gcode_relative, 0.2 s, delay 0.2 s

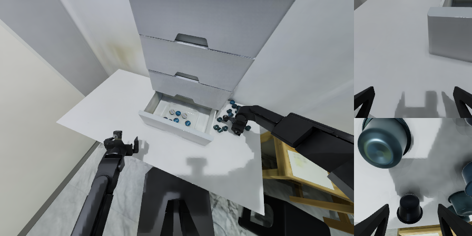R 493 -415 37, -20 -28 -94, 80 -60 1, 60. L 393 275 141, 84 9 -54, 1 -99 -15, 99. Base. Camera 214 24 655, 51 -3 -86, 0 -100 3

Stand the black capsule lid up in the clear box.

T1 G91 G1 X-5.3 Y2.4 Z2.2 A9.8 B-6.4 C0.0 S70.3
